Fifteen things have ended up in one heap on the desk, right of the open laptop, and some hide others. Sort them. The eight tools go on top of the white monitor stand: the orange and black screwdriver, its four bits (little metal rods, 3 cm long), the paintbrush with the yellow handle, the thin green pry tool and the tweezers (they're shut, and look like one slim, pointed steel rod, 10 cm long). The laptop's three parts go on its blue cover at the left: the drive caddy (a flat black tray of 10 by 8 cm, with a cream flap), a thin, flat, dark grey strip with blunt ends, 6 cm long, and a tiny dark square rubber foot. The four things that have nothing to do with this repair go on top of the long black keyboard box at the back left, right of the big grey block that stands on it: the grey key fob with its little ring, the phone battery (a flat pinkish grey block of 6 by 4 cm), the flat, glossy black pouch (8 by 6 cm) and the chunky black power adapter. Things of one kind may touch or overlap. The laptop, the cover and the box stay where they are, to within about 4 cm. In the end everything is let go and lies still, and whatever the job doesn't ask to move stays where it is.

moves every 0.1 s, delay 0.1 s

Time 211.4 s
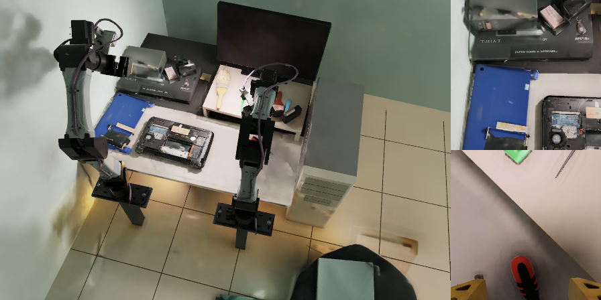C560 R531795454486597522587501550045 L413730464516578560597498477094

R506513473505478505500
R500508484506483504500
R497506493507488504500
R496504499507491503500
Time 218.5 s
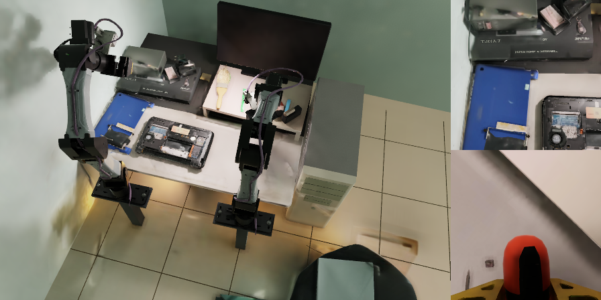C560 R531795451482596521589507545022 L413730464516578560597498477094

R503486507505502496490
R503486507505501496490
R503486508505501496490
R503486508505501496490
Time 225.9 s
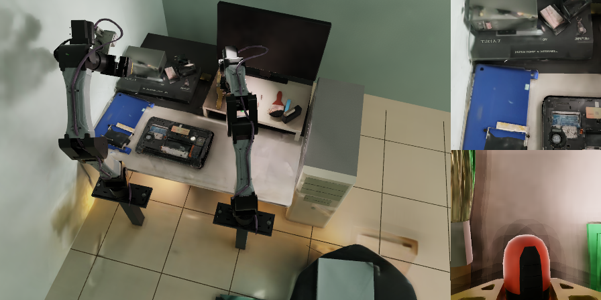C560 R511801493504595532599501484022 L413730464516578560597498477094

R501505500
R501508500
R501510500
R501510500499500499514
R501509499499500499513
R501508500499500499511
R501508499
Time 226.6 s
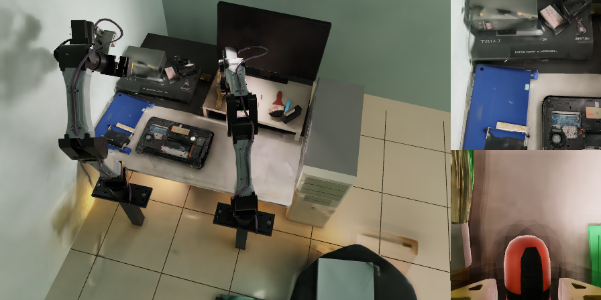C560 R511801493504594533599501484034 L413730464516578560597498477094

R501508499
R501508499
R501500497
R501492495
R502484484
R503475474498499499500
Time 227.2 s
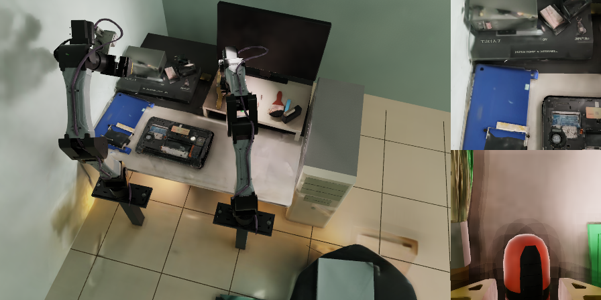C560 R511801493504595532599501484034 L413730464516578560597498477094

R505473463498496499500
R506471455498493499500
R506479452497491499492
R506488452496489499492
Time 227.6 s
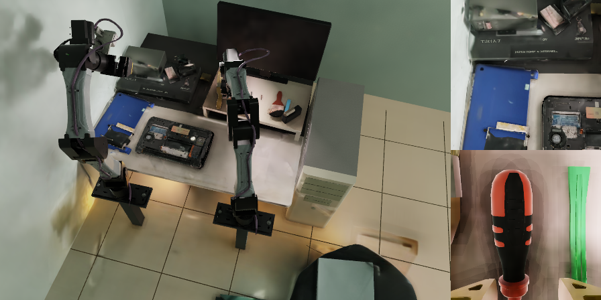C560 R512796483505596529599499487032 L413730464516578560597498477094

R506496452494487499495
R507498452494487499500
R508496453495487500500
R507495453495487501500
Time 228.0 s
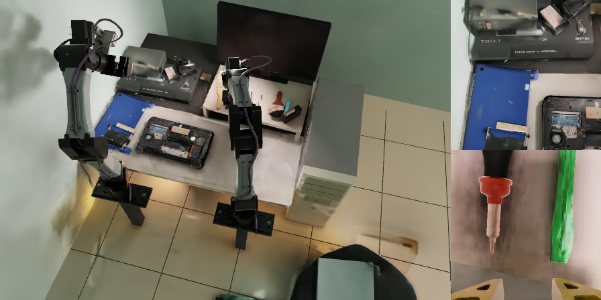C560 R514796468504597523600496498027 L413730464516578560597498477094

R506495453495486501500
R506496452495486501500
R506498450494486501500
R506499450494486502500
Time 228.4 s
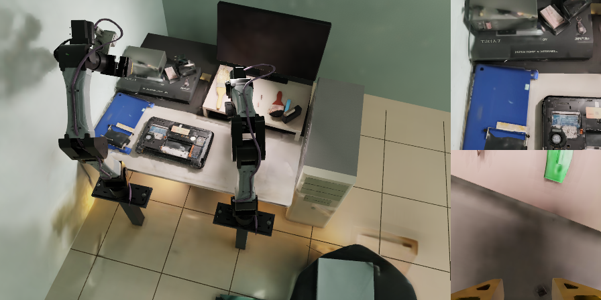C560 R516796455502598518599496510027 L413730464516578560597498477094

R505502450494486502500
R505505450494486502500
R503513453494487502500
R503518459494488502500
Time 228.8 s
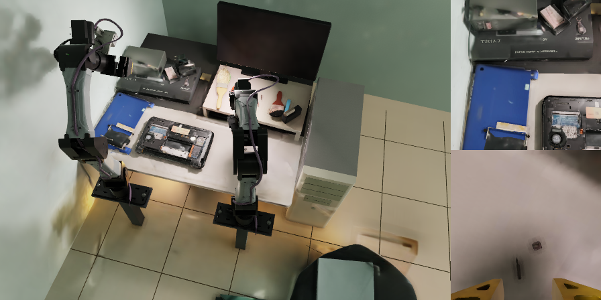C560 R518797440500599513598497522027 L413730464516578560597498477094

R501516471496491502500
R500517483498494503500
R499516491501495503500
R499516492501497503500
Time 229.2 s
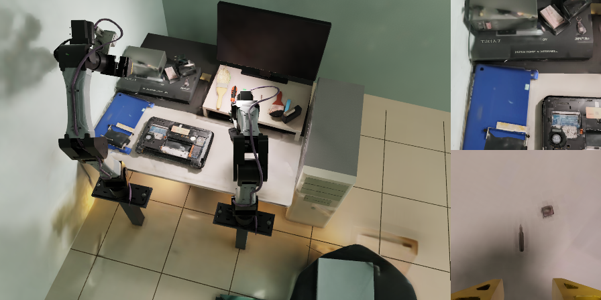C560 R519804432499600507596499530026 L413730464516578560597498477094

R499514493501497502500
R499509496502498502500
R499507497502498502500
R499507497
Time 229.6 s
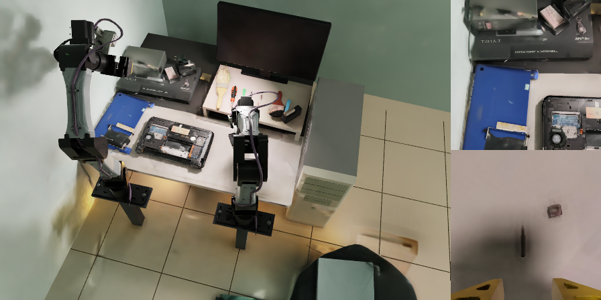C560 R519808430499600507595499532026 L413730464516578560597498477094

R499508497
R499509496
R499510496
R499509495
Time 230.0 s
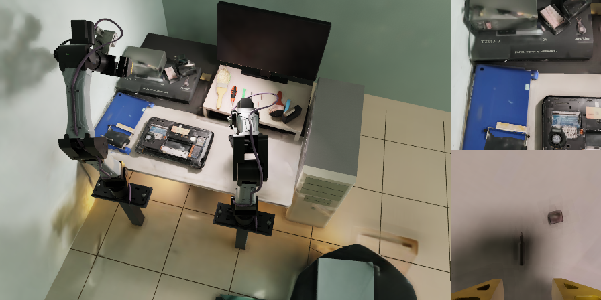C560 R519810430499600509595498533026 L413730464516578560597498477094

R499506495
R499505495
R499504494498500503500
R499504494498500503500
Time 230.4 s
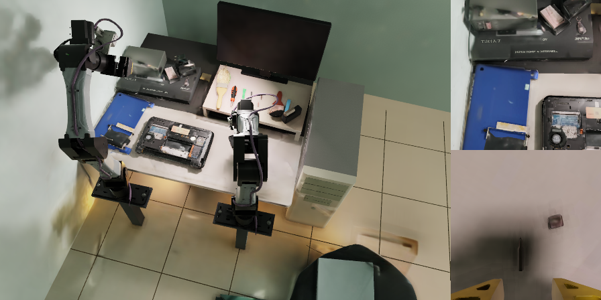C560 R519811431499599510595498533026 L413730464516578560597498477094

R499504493497500503500
R498504493497500502500
R498504493497500502500
R498504493497500502500
R498504493497500502500
R498504493497500502500
R498504493497500502500
R498504493497500502500
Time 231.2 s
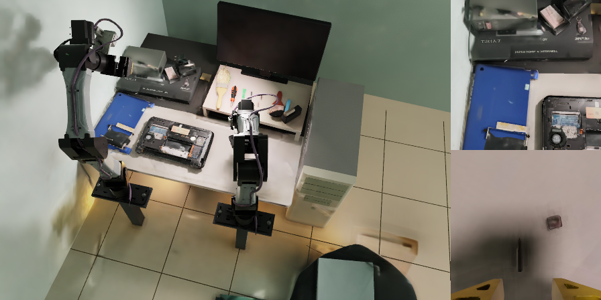C560 R520811431498599510595499532026 L413730464516578560597498477094

R499503494
R500502495
R500501497
R500501498
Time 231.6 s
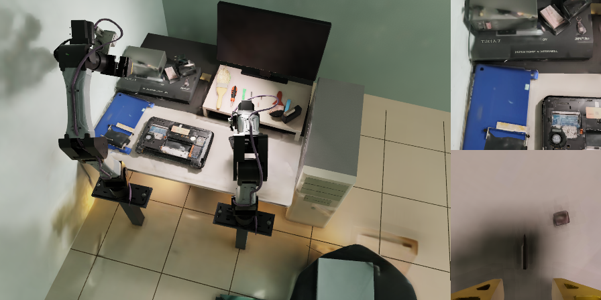C560 R519812430497600508595500532026 L413730464516578560597498477094

R500501498
R500501498
R501500498
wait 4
R500503499
R499506499
R499507500501501500500
R499508502
R498508504502502500500
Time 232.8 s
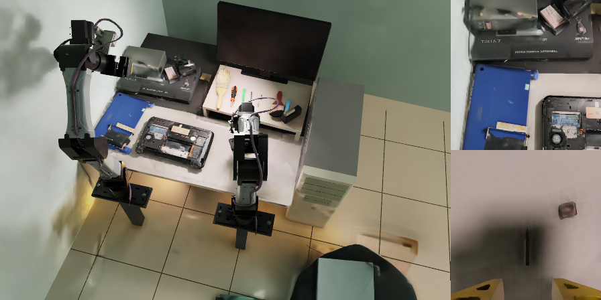C560 R519814428497600506595501532026 L413730464516578560597498477094

R498507505502502500500
R498507506502502500500
R498508506503503500500
R498507506503502500500
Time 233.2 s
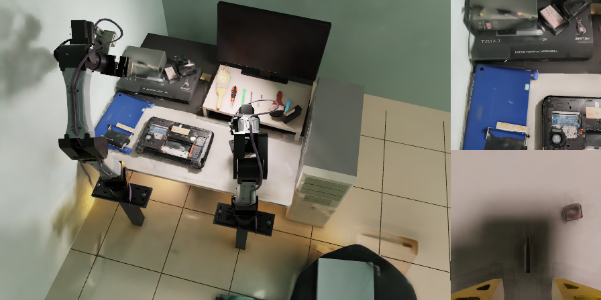C560 R519817428497600506595501531026 L413730464516578560597498477094

R499508505502502500500
R499508506
R499507506
R498507505
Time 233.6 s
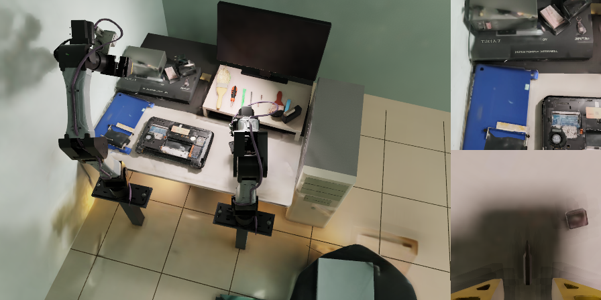C560 R519819428497600506595502530026 L413730464516578560597498477094

R498507506503501500500
R499507505
R499508505
R500500500500500500500
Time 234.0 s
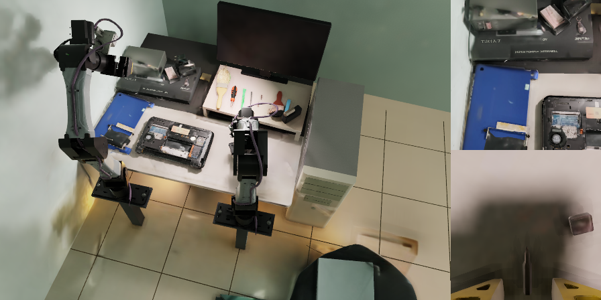C560 R519821428497600506595502530026 L413730464516578560597498477094

hold
R500499500
R499498500
hold
R499498501501500500474
R499498502501500500474
R499498501501500500491
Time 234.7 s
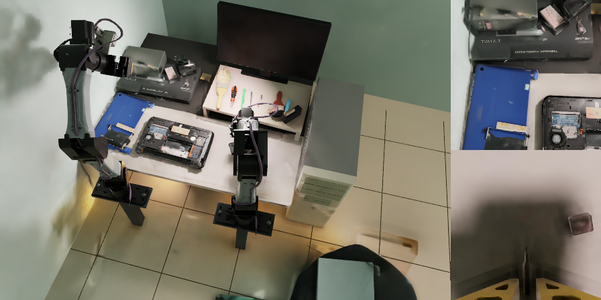C560 R519821428497600506595501530006 L413730464516578560597498477094

R499498501
R499498502
R499498502
R499491502
R499484501
R500470502
R500458506
